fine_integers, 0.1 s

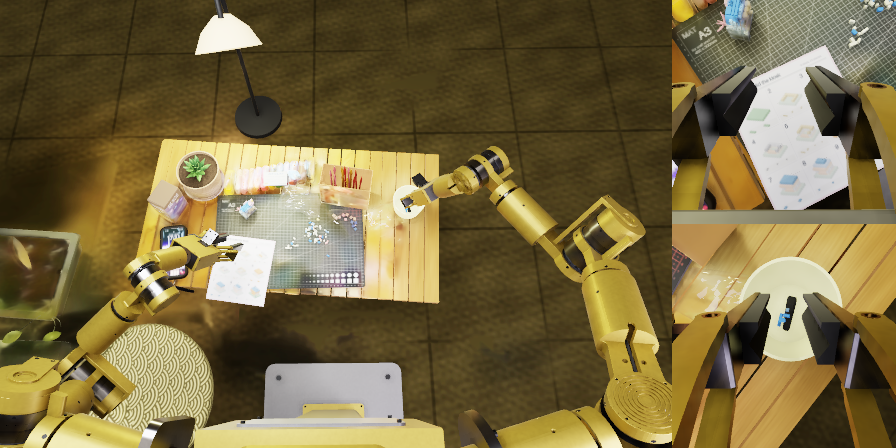R 611 -233 93, 29 18 -94, 53 -84 1, 25. L 471 272 124, 41 -28 -87, -56 -83 0, 39. Camera 71 -33 1379, 34 1 -94, -1 -100 -2
61071,-23281,9267,-28860,-8380,-5147,2523,47055,27164,12361,27695,-8486,7387,3850

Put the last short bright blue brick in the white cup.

61251,-23319,10740,-28847,-8362,-5151,2612,47068,27144,12364,27683,-8491,7379,3960
